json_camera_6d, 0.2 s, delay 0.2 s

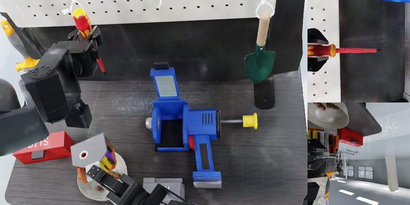R -119 150 765, -75 -34 57, -32 -57 -75, 7. L -138 -144 782, 17 -62 77, -98 0 22, 24. Camera 856, -19 -51 -84
{"right": {"position": [-0.119, 0.150, 0.765], "rotation": [-0.585, 0.745, -0.319, -0.320, -0.574, -0.754], "gripper": 0.007}, "left": {"position": [-0.138, -0.144, 0.782], "rotation": [0.136, 0.786, 0.603, -0.975, -0.001, 0.221], "gripper": 0.024}}

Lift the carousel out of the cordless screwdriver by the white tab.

{"right": {"position": [-0.114, 0.150, 0.762], "rotation": [-0.601, 0.710, -0.367, -0.281, -0.617, -0.735], "gripper": 0.000}, "left": {"position": [-0.137, -0.144, 0.782], "rotation": [0.140, 0.786, 0.602, -0.975, 0.002, 0.224], "gripper": 0.050}}
